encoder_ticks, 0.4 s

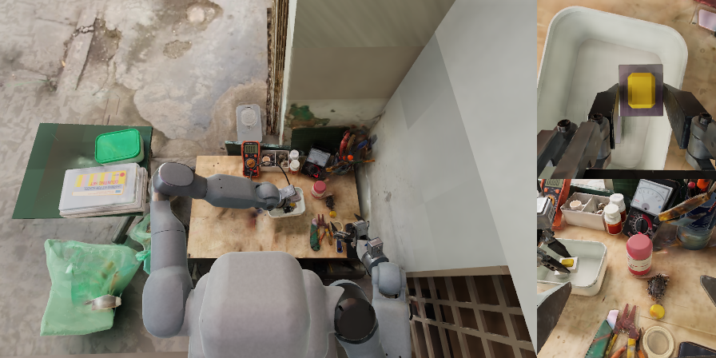R joints -123 69 70 136 28 -28 -30, 295 -320 260, 78 25 -58, 29 -96 -2, 101. L joints -21 -79 93 -91 -95 30 -13, 395 -139 92, 12 -39 -91, -95 -31 0, 34. Camera 60 -19 1337, 35 -1 -94, -2 -100 0
647,2830,2848,3599,2371,1733,1704,101,1814,1153,3111,1009,968,2393,1900,34

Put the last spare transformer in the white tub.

647,2830,2848,3599,2371,1733,1704,101,1845,1123,3133,1102,1010,2370,1965,0
